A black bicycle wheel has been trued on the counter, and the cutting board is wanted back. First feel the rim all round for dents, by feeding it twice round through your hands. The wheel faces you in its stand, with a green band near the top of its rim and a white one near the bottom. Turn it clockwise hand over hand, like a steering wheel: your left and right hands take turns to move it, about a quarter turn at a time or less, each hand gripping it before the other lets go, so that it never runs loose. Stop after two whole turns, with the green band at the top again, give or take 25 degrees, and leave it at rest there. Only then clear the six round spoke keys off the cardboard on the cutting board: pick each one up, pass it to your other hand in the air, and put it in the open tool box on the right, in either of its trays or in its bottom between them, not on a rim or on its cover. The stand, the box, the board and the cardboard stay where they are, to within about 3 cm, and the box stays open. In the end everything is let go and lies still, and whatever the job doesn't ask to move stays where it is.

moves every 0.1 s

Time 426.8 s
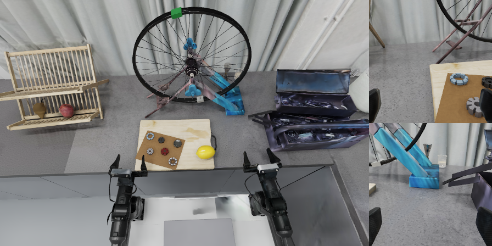C560 R579700333490505599599497510100 L438703330499507600600508500100

R499491501501500499460 L502492502501501499460
R499482502501499497460 L504484505502502497460
R497466504503499494460 L507469510504503495460
R496452507504498492476 L510453515507504492477
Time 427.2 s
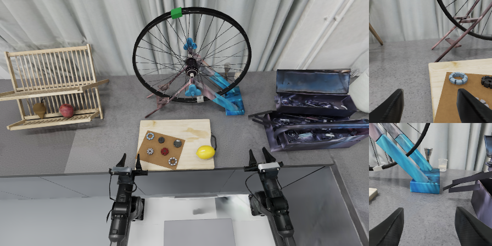C560 R578695334489503599599496511049 L439702332501509600600507499048

R494438512505498489489 L512436524510505488490
R493428516507498487500 L513428532512505486500
R491420522508498485500 L513425544513504484500
R490417527509498484500 L512425552513503484500
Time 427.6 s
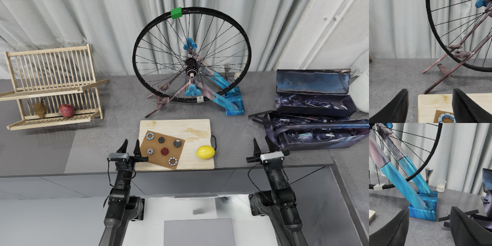C560 R576672339486499599598483513043 L442684343505502600600496495043

R489418533509498483500 L511432562514500484500
R488419537510498484500 L510439567514498484500
R487422541510498484500 L507452572515495486500
R486424545510498484500 L506460575515493487500
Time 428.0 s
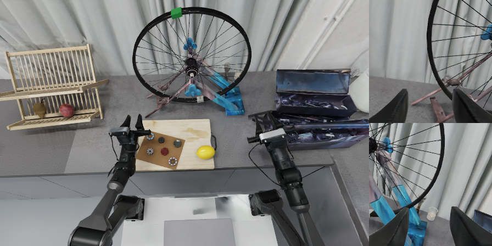C560 R571647350483493598593467513043 L444673368502494600598481497043

R484428549511499484500 L507472571515493489500
R483431552511499483500 L507480566514492491500
R482435556512499483500 L506485554514492493500
R481438558512500483500 L506488544514493494500
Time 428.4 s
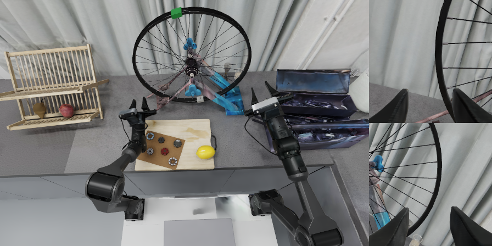C560 R564628370480488597586451511043 L445678391491489599596474506043

R480444558513500484500 L505486530513495495500
R479447556513500485500 L505482521513496496500
R481454548513500486500 L504474509512498497500
R483460541513500488500 L504468501511500497500
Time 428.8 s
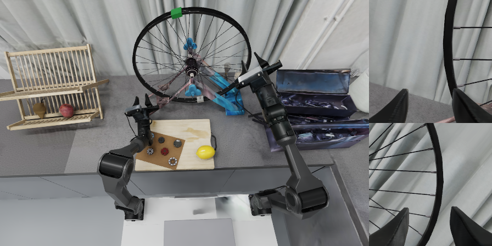C560 R556618392477483596577437507043 L445684400485487598596473511043

R487466527511501491500 L503464496510501498500
R490469516511500493500 L504463495510501498500
R496471501509500496500 L504464495510501498500
R499472491508500498500 L504464495510501498500
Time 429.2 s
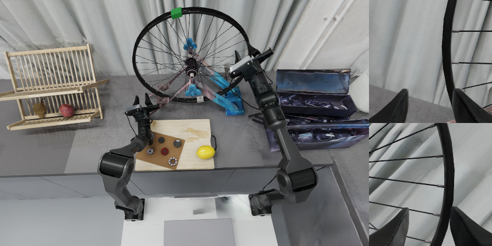C560 R552617403476482595573431505043 L445682400485484598595472510043

R501472485508500499500 L503469495508501498500
R502472483508500499500 L501478496506501499500
R503473483507501499500 L501489497503501499500
R503474483507500500500 L501497499
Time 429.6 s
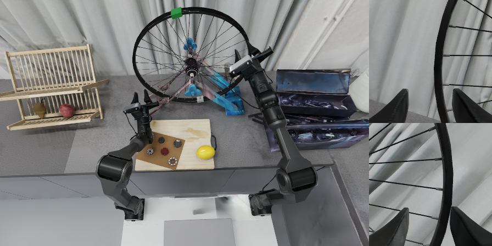C560 R552615402475480595572430504043 L446675399485478596595470508043

R502477485506500500500
R502482488505500500500
R501489492
R501496497
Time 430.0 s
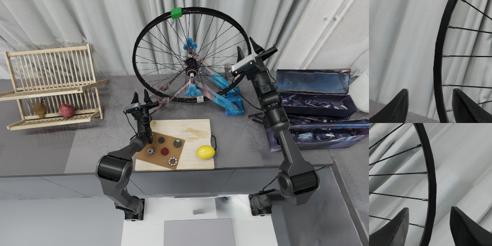C560 R552609399475475594572430500043 L446675399485478596595470507043

hold
R500502501
R500502501
R500502501
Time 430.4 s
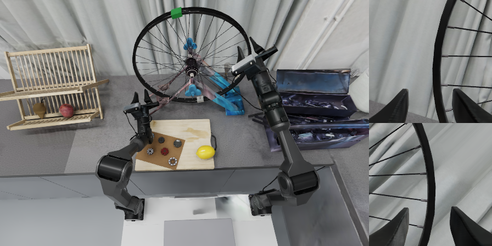C560 R552609399475475594571430500043 L446675399486478596595470507043

R500502501
R500502501
R500502501
R500502501
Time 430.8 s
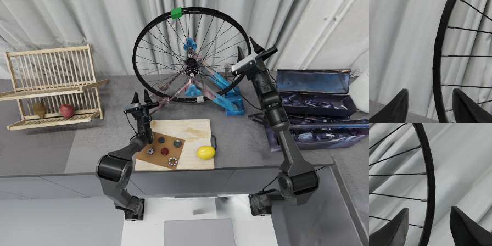C560 R552609399475475594571430500043 L446675399486478596595470507043

hold
hold
hold
L500498505
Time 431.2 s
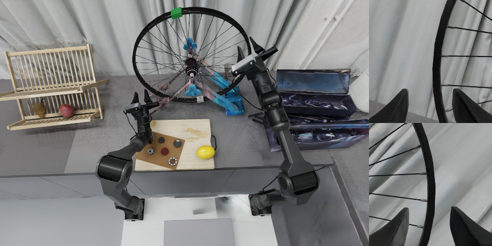C560 R552609399475475594571430500043 L446674399486478596595470507043

L501496510
L502494515500502500500
L502495519
L502495523
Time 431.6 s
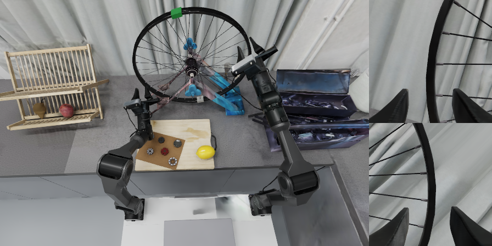C560 R552610399475475594571430500043 L447671403487476596595469505043

L501495526499502500500
L499496523
L499498518
L499498515
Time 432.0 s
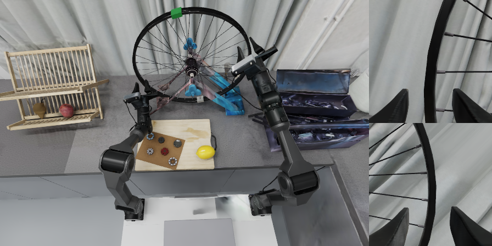C560 R552610399475475594571430500043 L447670411489477597595469504043

L498498513
L498498509
L498499505
L498499502
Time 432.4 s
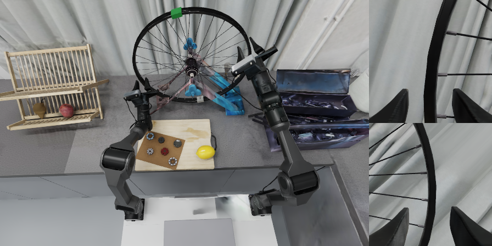C560 R552610399475475594571430500043 L447670413489477597595469504043

L498499501
L498498501
L499498501
hold
hold
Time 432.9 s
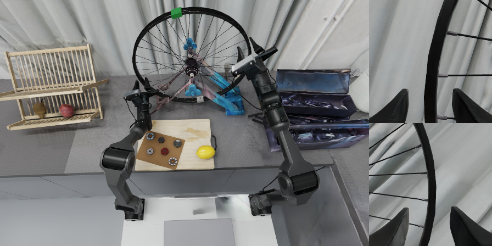C560 R552610399475475594571430500043 L446670413489477597595469504043

hold
L499500500500500499460
L499500500500500500460
L499499500500500500474
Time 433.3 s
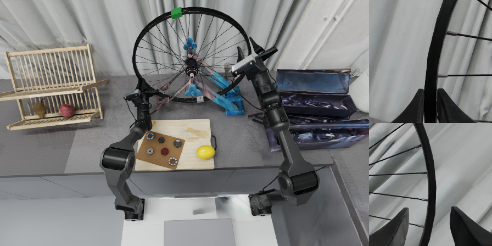C560 R552610399475475594571430500043 L447670413489478597595470504011

L500500500500500499490
L500500500500500498490
L499500500500500498490
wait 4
R501499506498501500500 L497490499500500503490
R501497512497502500500 L495481499500500507490
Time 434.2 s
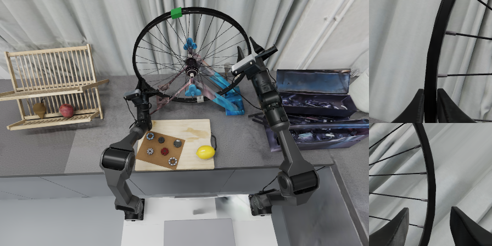C560 R552609399475475594571430500043 L446670413490478597596472504011

R502497517496502500500 L493464499500500515490
R502498519494502499500 L491447499502499522491
R501500513495501499500 L493431498502499528491
R500501506497500499500 L497423498502499531491
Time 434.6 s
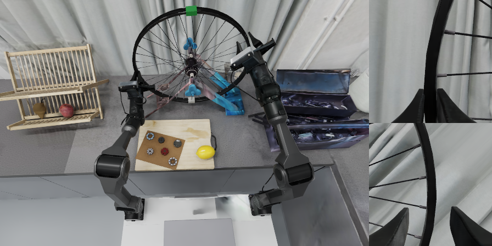C560 R552609405477480595571430502043 L444654414496478597600498504010

L505420498502499532491
R502497499 L509421497502499531491
R502497499 L517425497502499530491
R502497499 L522428497502498529491
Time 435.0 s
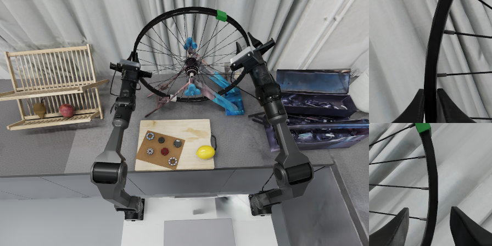C560 R552609405476480595571429503043 L448628414506479598592539503010

R502497499 L526436498501499526491
R501498499 L528443498501500524491
L524457499500501517491
L520468500500502512491
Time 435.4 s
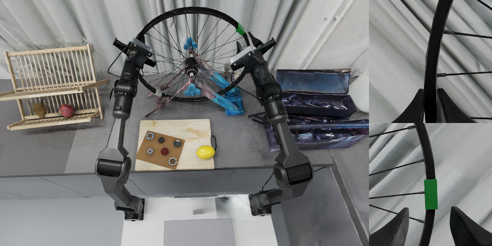C560 R552609405477480595571429503043 L459610414513482598574567502010

L510482501500502503491
L502491502
L497496502501501495491
L496498502501501494491
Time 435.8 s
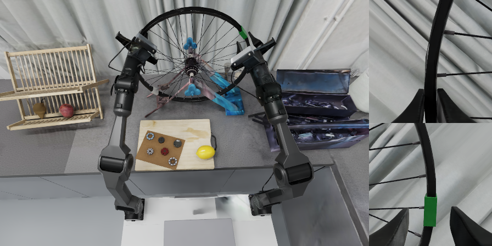C560 R552609405477480595571429503043 L462607414515484598570572501010

L496498502501501494491
L496498503501501494491
L496498503501501494491
L496498502501501494491
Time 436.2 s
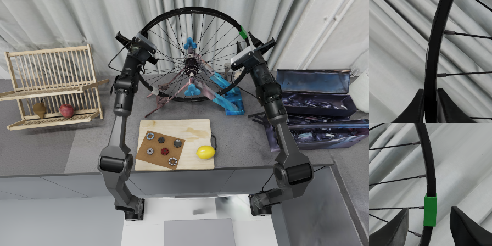C560 R552609405477480595571429503043 L462607414515484598570571501010

R498497503 L496498502501501494491
R497494506500500498500 L496498503501501494491
R494493513 L496498503501501494491
R492495520499500497500 L496498502501501494491
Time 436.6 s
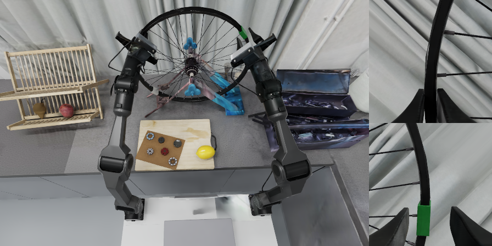C560 R552606407477479595570429502043 L462607414515484598570571501011

R492498520 L496498502501501494491
R492501518 L496498502501501494491
R493500514 L496498503501501494491
R494498512 L496498503501501494491
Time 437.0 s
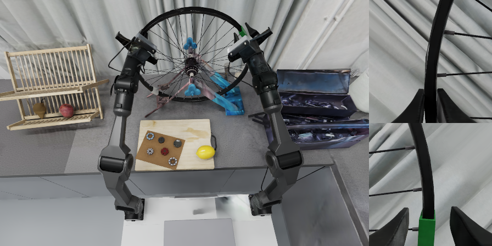C560 R550606414477481595569428503043 L462607414515484597570571501011

R495498506 L496497502501501494491
R496498501 L496498502501501494491
R497497498 L496498502501501494491
R497497497 L496498503501501494491
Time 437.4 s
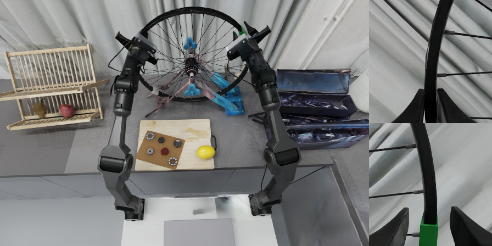C560 R549606416477482596569428503043 L462607414515484597570571501011

R497497497 L496498502501501494491
R497497497 L496498502501501494491
R497498497 L496498503501500494491
R498498497 L496498503501500494491
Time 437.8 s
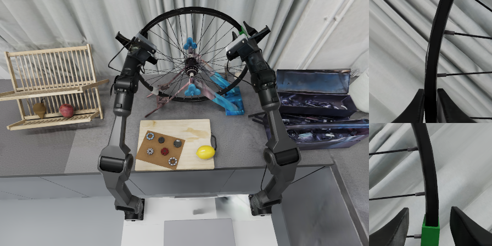C560 R549606416476482595569428503043 L462607414515484597570571501011

R500498498 L496498502501501494491
R501498498 L496498502501501494491
R501498498 L496498503501501495491
R501498498 L496498503501501494491
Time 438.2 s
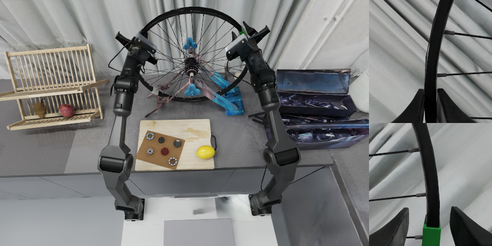C560 R548606416476482595569427503043 L462607414515484597570571501011

R501498499 L496497502501501494491
R501499499 L496498502501501494491
L496498502501501494491
R501499499500500500460 L496498503501500494491
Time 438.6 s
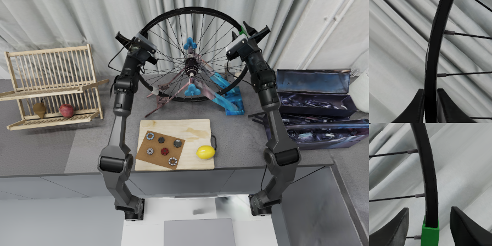C560 R549606415476481595569428503035 L462607414515484597570571501011

R500500500500500500460 L496498502501500494491
R500501501500500500473 L496498502501501494491
R501501501500501500486 L496498503501501494491
R500501501500501500486 L496498503501501495491
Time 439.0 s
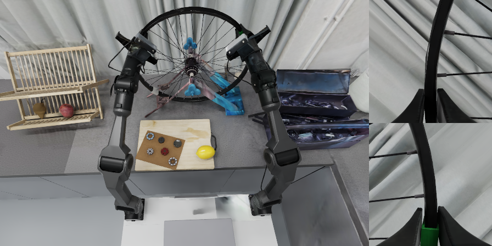C560 R549606415476481595569428503015 L462607414515484597570571501011

R500501501500500500486 L496498502501501494491
L496497502501501494491
L496498503501500494491
L496498502501500495491
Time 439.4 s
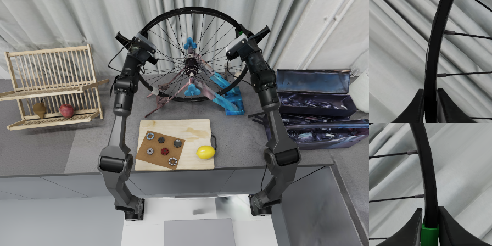C560 R548606415476481595569427503015 L462607414515484597570571501011

L496497502501501494491
L496498503501501494491
L496498502501501495491
L496498502501501495491
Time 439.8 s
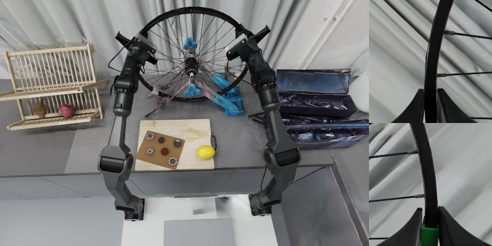C560 R548606415476481595569427503015 L462607414516484597570571501011

L496498502501500495491
L496497502501500495491
L496497502501500494491
L496498502501500495491
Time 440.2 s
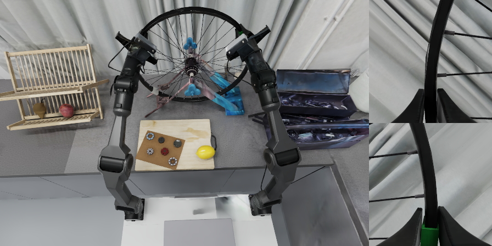C560 R548606415476481595569427503015 L462607414515484597570571501011

L496498502501501495491
L496498502501501495533
L496497502501500495533
L497498502501500497523
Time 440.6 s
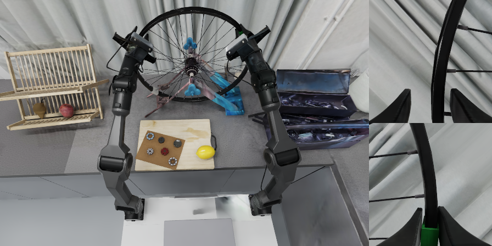C560 R549606415476481595569427503015 L460607414514483598575566501040

hold
L503499499501500503500
L503499499
L503499499
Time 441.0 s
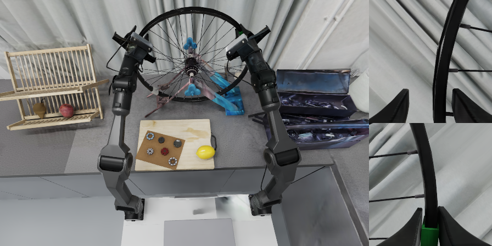C560 R549606415476481595569427503015 L459607415514482597574567502042

L501501491
L498503484500500499500
R506506500500500504490 L494507475500500497500
R512513500500500508490 L491507468501500494500
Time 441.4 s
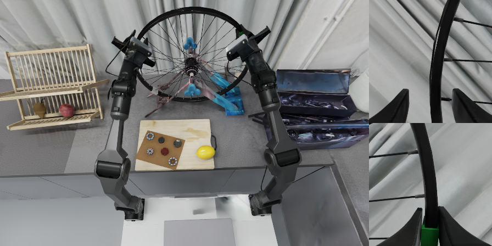C560 R550607415477481595570429503015 L458609410513483598575566501042

R521525501500500516490 L486522471500500487500
R527534501500500521490 L481538478500501480500
R531546502500500527490 L477555487499501474500
R532555502500499530490 L475565494499501470500
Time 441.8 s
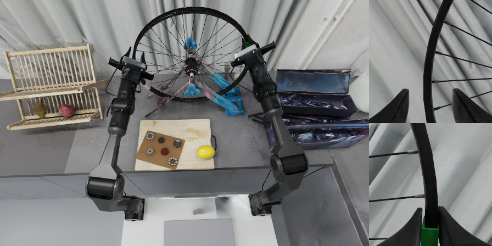C560 R559619416483476596585448502015 L453621401509479597588548502042

R529562502500499532490 L478572498499502466500
R525565502500498533490 L482575500500503464500
R518568503500499533490 L488575503500503462500
R512569503500499533490 L493575506500503462500
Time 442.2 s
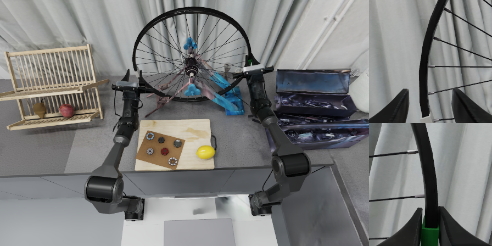C560 R568641416493473596599483503015 L447645400500475597600509502042

R506565503501499531490 L499568509499502468500
R501561503501499529490 L503561509498501473500
R498548502501500523490 L505549508498500481500
R497537502500500518490 L505540506498500485500
